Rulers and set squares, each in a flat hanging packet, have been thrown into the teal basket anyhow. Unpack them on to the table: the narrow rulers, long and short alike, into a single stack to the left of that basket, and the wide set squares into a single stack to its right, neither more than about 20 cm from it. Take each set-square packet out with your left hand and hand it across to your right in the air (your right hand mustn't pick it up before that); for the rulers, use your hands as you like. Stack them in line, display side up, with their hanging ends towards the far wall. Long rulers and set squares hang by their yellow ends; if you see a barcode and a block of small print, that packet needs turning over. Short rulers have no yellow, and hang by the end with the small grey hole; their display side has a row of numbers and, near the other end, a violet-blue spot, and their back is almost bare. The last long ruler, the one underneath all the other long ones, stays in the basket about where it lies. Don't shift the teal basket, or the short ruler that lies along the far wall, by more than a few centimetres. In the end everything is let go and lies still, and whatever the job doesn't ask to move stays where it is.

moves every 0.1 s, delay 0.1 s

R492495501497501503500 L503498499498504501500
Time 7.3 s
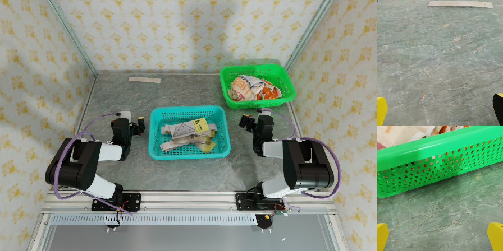C560 R585699375516547587597509478094 L428699374488544589599502512093

R485490501494501506500 L505497498496508502500
R475478503489503510500 L506492498494514503500
R470464507488505513500 L506485499494519504500
R468462505485507515500 L504479500493522504500
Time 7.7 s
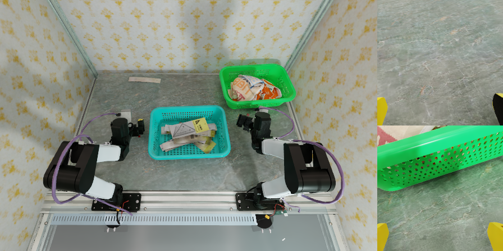C560 R579697376512555583597512478094 L427699373492548587600504507093

R470471497480508516500 L505475500492525504500
R471481490476508516500 L505473497491528504500
R470482487475508515500 L506472494490530504500
R466482488475507515500 L514471489489531503500
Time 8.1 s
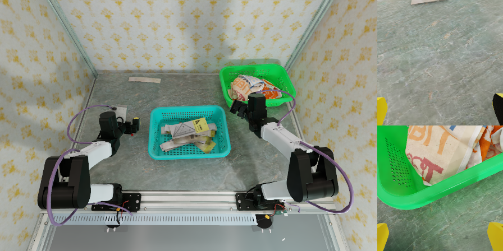C560 R568683380505565575593524472094 L425692373506554584599507488093

R463486488474507516500 L522468485488531503500
R461489487473507516500 L536468481488531503500
R460488486473506516500 L543469479488529503500
R459487485474506516500 L548476477488527503500
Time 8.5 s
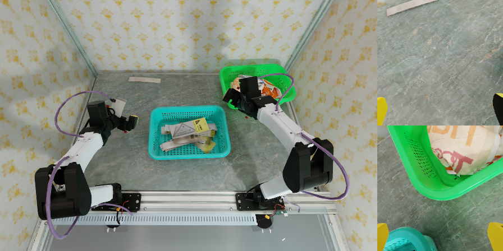C560 R556674382498578562587532463094 L429682372523562575593509464093

R460488485475506516500 L553481477488526504500
R471495483479505512500 L542487481491520503500
R471495484479505511500 L540489484492519503500
R469493484479505511500 L541491486491518504500
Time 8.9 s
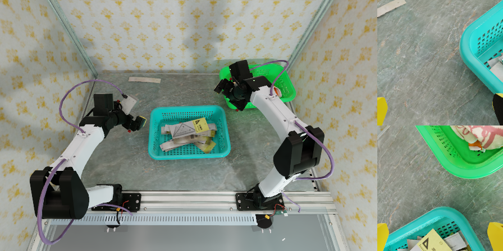C560 R544668383488586549580538454094 L442676368535570562582509444093

R471492488482504510500 L537492489492516503500
R469491487482503511500 L538493490493516504500
R468490486480504511500 L538495489492516505500
R472491488482503510500 L534496491493514505500
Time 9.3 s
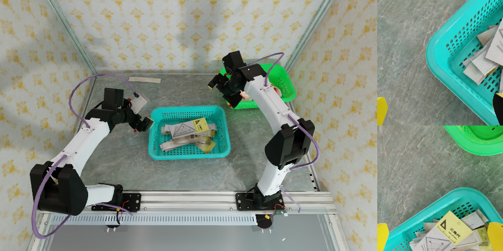C560 R535663383480590538574540446094 L454675365542575551572507431093

R474493486483503509500 L535496492494515506500
R478496482482502507500 L536497492494515507500
R482496485485502506500 L533497493494513506500
R488501485488501504500 L535498493494514506500
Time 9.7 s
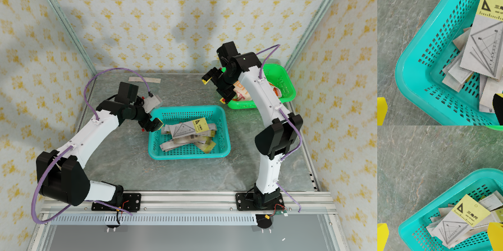C560 R527658384472591530569541441094 L466674363546580540560506420093

R495506483489501501500 L535499492494514507500
R497505486491500500500 L533499492494513506500
R497504489493500500500 L530498491494513506500
R496504491495500500500 L524498491494511506500
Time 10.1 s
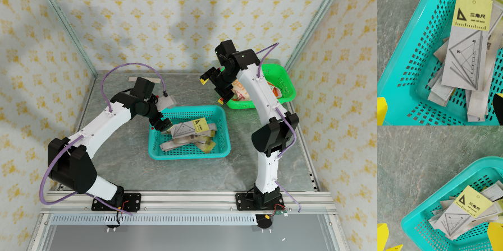C560 R526658383470592526567539438094 L477674362547583530548504412093

R497505491495500500500 L522497492495511506500
R497504493496500500500 L520499492495510505500
R498503495497500500500 L515499492495508505500
R500502498 L512499492496507504500
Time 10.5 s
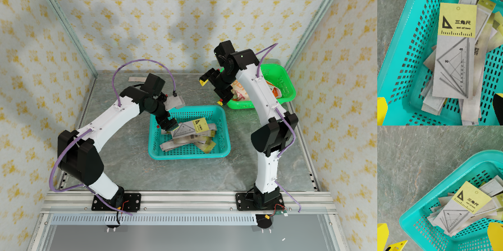C560 R525658381470593523567537436094 L485673362546586522540503408093

L510498492496507504500
L510497492496507503500
L510497493496507503500
R500499501 L511498492496507503500
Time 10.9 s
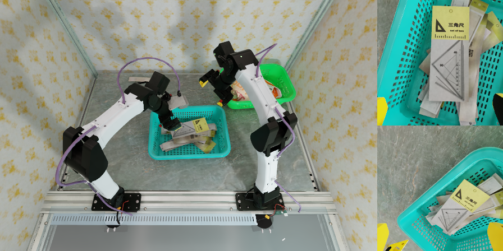C560 R525659380470593521567536436094 L487672361545587519535502406093

L510498492496507503500
L507499492496506502500
L504499493497505502500
L503500493497504501500
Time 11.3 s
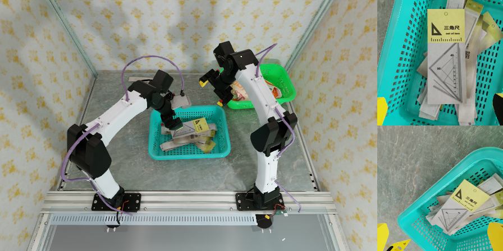C560 R525659380470593521567536436094 L489672361544588516532501405093

L504499494497503501500
L504499494498503501500
L504499495498503500500
L502500495
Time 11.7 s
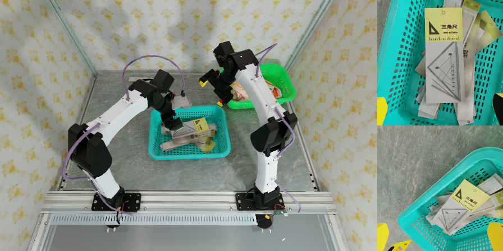C560 R525659380470593521567536436094 L490672360543589514530500405093

L501500497
L502500498
L502499499
R500498501
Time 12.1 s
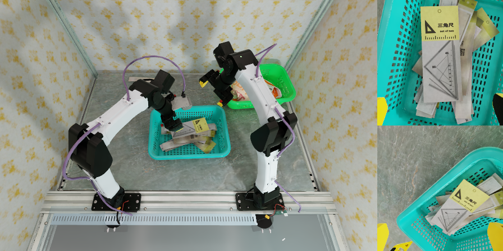C560 R525659380470593521567536436094 L490672359543589513529500404093

R500497501
R500497501
R500498501
R500498501
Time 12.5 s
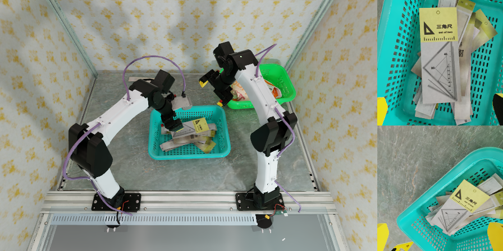C560 R525659380470593521567536436094 L490672359544589512528499404093

R500498501 L503515501501499500500
R500498500 L506529501502499501500
R500498500 L507540502503499501500
R500498500 L508544504505499501500
R500498500 L508541510507497500500
R500498500 L508537513508496500500
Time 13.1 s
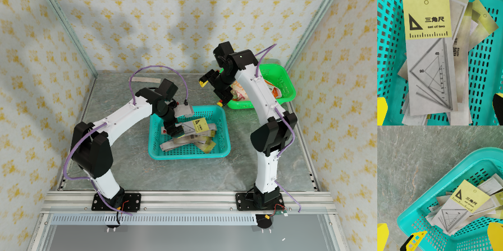C560 R525659380470593521567536436094 L492683356543590509526498403093

R500498500 L506527514508496500500
R500498500 L503523514508496500500
R500498500 L501520513507496500500
R500498500 L499521511505496501500
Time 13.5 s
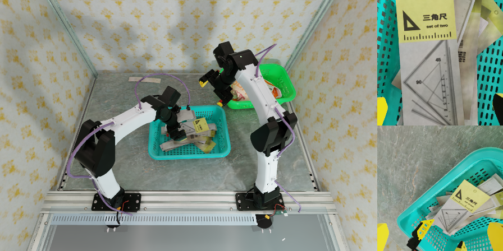C560 R525659380470593521567536436094 L494690357544589512525501403093

R500498500 L498519509504496502500
L498518508504496502500
L497517507504496502500
L496517507503496501500
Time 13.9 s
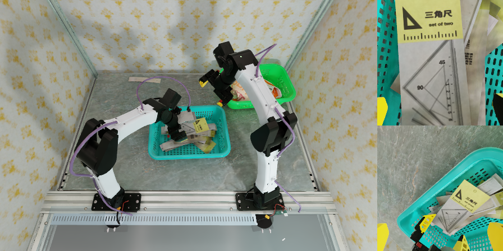C560 R525659380470593521567536436094 L495694358544589514525502403093

L496516506503496501500
L496515506503496501500
L496515506503496502500
L496513506503496502500
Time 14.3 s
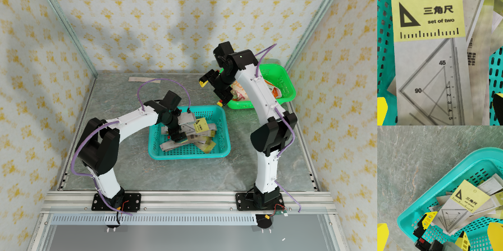C560 R525659380470593521567536436094 L495697358544589514525503403093

L495511506503496502500
L495510505502496502500
L495509505502496502500
L495509505502496502500
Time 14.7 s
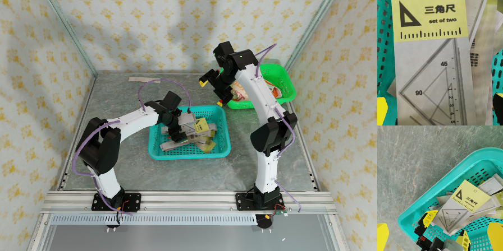C560 R525659380470593521567537436094 L495697359544589514526503403093

L495509504502496502500
L495507504502497501500
L497505503
L499501503
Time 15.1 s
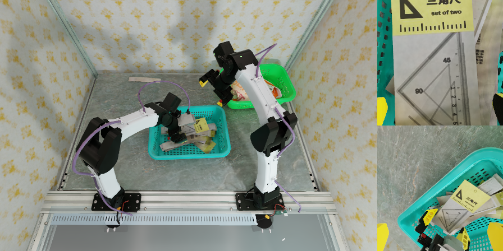C560 R525659380470593521567537436094 L494700359542589516528504404093

L499499503
hold
hold
hold
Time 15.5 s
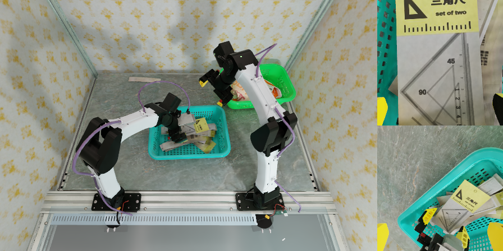C560 R525659380470593521567537436094 L494700360542589518528506404093

L499501500
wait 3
L500501499500500500475
L500500499500500500475
L500500499500500500486
L500500500500500500495
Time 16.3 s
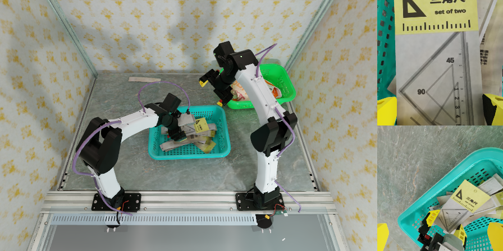C560 R525659380470593521567537436094 L494700360542589518528505404074

L500500500500500500495
L500500500500500500495
L500500500500500500505
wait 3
L500494500
L500490500
L501475498504500502500
L502460496508500504500
L502457496509499504500
L506448491512495504500
L508445488515491505500
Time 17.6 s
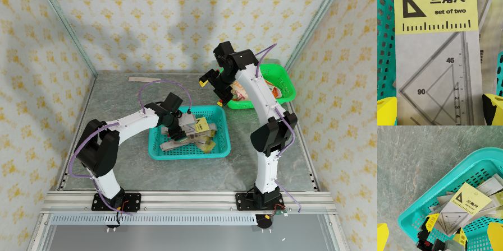C560 R525659380470593521567537436094 L494696359539590522528511405073

L509445486515486507500
L509445488515481507500
L506449497513477507500
L501454503511473506500
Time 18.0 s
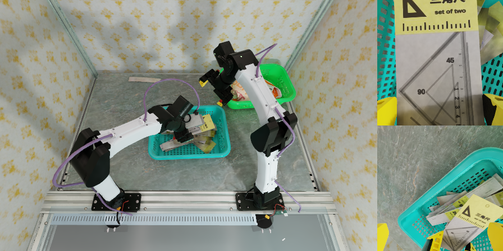C560 R525659380470593521567537436094 L500684353531588535535524409073

L496461509509471506500
L493472511507471507500
R498497494498497502500 L491483510506471508500
R497495488497495505500 L490487508506472509500
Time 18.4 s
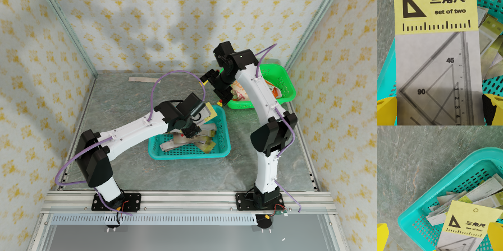C560 R525659380470593522567537436094 L503673356519585549554533423073

R496492482496493507500 L490485505506477508500
R496492478495492507500 L491483503506482506500
R497495478494492506500 L490484500505487506500
R498501479493492505500 L491486499504490505500
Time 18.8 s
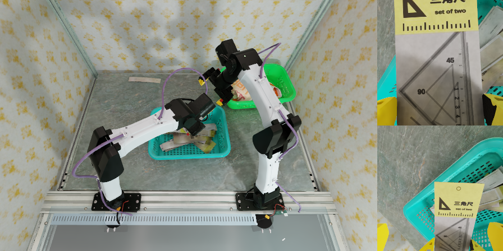C560 R523654378463590522567542439094 L503672358504584554567538436073

R499506482492492504500 L493488499504492505500
R498511485492493503500 L493490499503494504500
R497513487492493503500 L494490499503496504500
R496515489493493503500 L495490500503498504500
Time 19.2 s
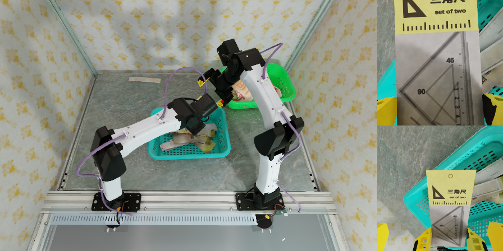C560 R522653374458589518568543441094 L502671358499583556570540441073

R496515490493493503500 L497490500503498503500
R497512492495494503500 L497490500503499503500
R499509495496496502500 L498492500502499502500
R500508496497496502500 L497495500
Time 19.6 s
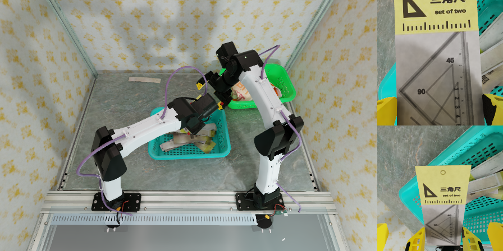C560 R521655372456589513569542441094 L501669358497582557570542443073

R500507497498497502500 L498498500
R500507498498497501500
R500506498498497501500
R500504500
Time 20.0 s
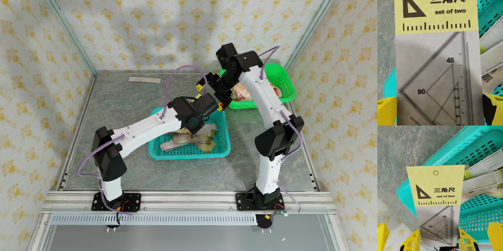C560 R521655371456589511570542442094 L501668358495582558570544443073

R501505501
R501505501
R501505501
R500505501
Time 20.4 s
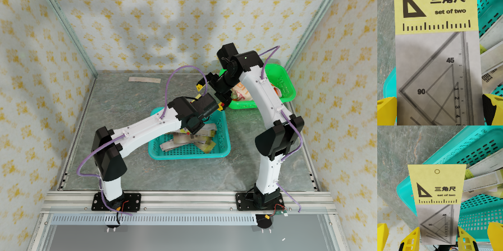C560 R521655371454588510570543443094 L501668358495582558570544443073

R500504501
R500504501
R500504501
R500504501
R500504501
R493515503
R488524504498500501500
R485529506
R486518506
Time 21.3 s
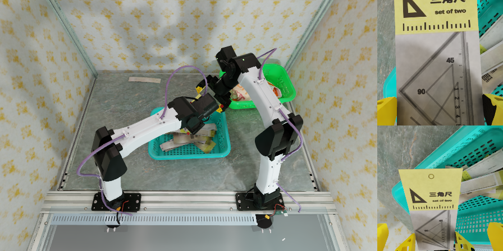C560 R521660371455589508571541442094 L501668358495582558570544443073

R483511507502500503500
R483510506502500503500
R483512504
R485513504
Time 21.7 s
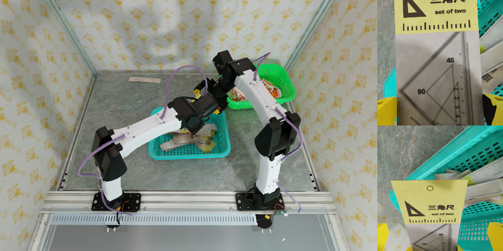C560 R518665373454589508571542443094 L501668358495582558570544443073

R487508503
R488508503
R488508502
R488510501
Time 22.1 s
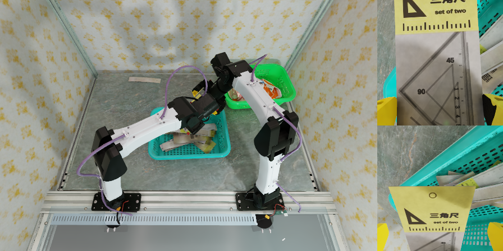C560 R517667374454588509571543444094 L501668358495582558570544443073

R489509501
R489509501
R490508501
R491507501
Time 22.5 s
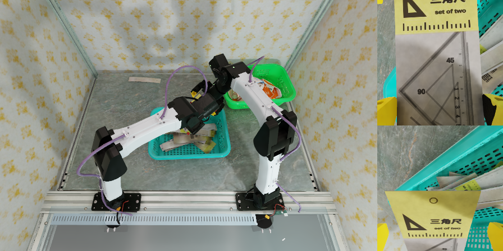C560 R515669374453588509571543444094 L501668358495582558570544443073

R492505500
R492504500
R493503500
R493504500
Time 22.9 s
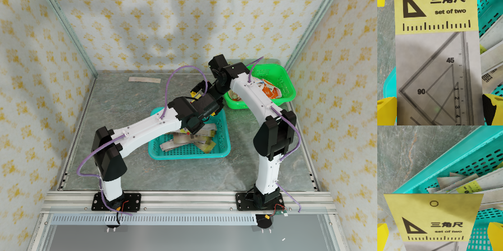C560 R515670374453588509571543444094 L501668358495582558570544443073

R494503500
R496502500
hold
hold
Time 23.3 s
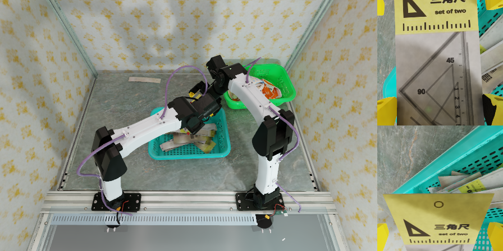C560 R513670374453588508570543443094 L501668358495582557570544443073

hold
hold
R501500500500499500474
R501500500500499500474
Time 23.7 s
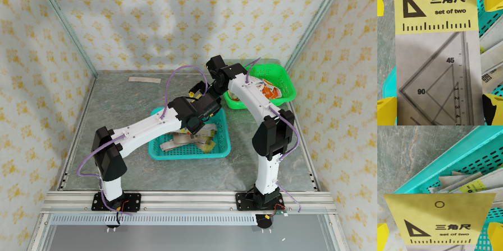C560 R513670374453588509570543443088 L501668358496582557570544443073

R501500500500499500486
R500500500500500501495
R500500500500500501495
R500500500500500500495
R500499500500500501505
hold
L500499499500500500519
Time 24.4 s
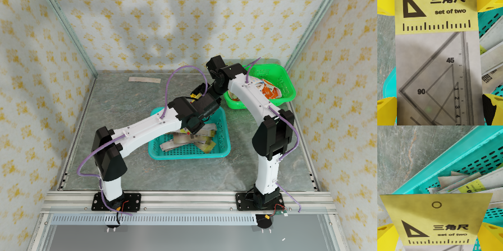C560 R513671374453588508570543443074 L501668358495582558570544444073

L500500499500500500519
L500499500500500500513
hold
hold
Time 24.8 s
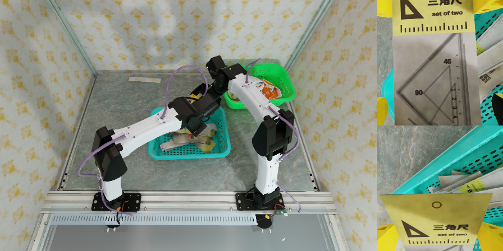C560 R513671374453588508570543443074 L501669358496582557570543443092

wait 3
R502503504500498498500 L499495497
R504507508500496496500 L499490494
R512510508501490490500 L499481488
R522512506501486485500 L498473481
R537509498501483481500 L495474480497505502500
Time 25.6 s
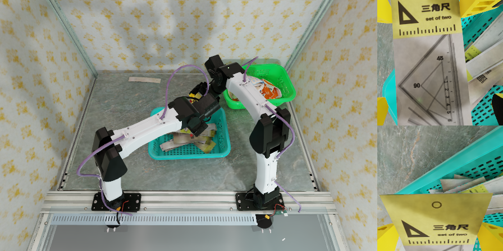C560 R512672377454588507573543447073 L503666356498581558570543442092

R548506491501481479500 L492479482494511503500
R554504482501481478500 L488488488491517504500
R556502478500480478500 L489490491490522503500
R543500480500484482500 L490488493492518501500
